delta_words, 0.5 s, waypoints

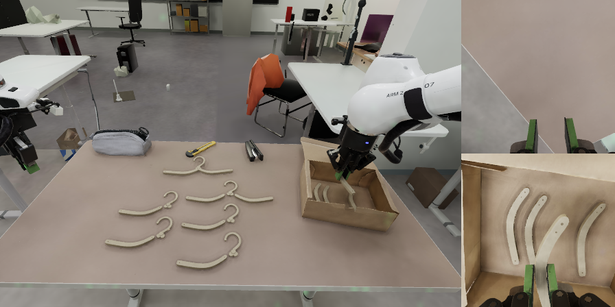R 350 459 512, -1 100 1, 100 1 -1, 11. L -503 394 447, 0 100 0, 86 0 -50, 29. Camera 577, 2 60 80, 100 -3 0

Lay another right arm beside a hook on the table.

R left 111 up 18 near 50 ccw 39 tipright 1 close 11 L right 0 tipaway 0 close 1
